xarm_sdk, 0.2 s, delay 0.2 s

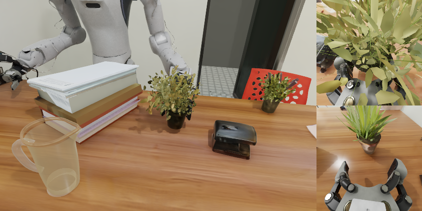R 382 -369 68, 96 -1 -29, -1 -100 0, 119. L 443 445 75, 95 2 -30, 3 -100 0, 92. Camera 1110 466 498, -86 -12 -50, -16 99 4
right.set_servo_cartesian([381.6, -368.5, 68.5, 179.9, -73.0, -0.4])
right.set_gripper_position(840)
left.set_servo_cartesian([443.2, 445.3, 75.2, 179.5, -72.8, 2.0])
left.set_gripper_position(651)

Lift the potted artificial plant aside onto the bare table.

right.set_servo_cartesian([381.7, -368.4, 68.5, 179.9, -73.0, -0.4])
right.set_gripper_position(850)
left.set_servo_cartesian([552.4, 475.0, 72.9, 180.4, -73.0, 8.3])
left.set_gripper_position(365)
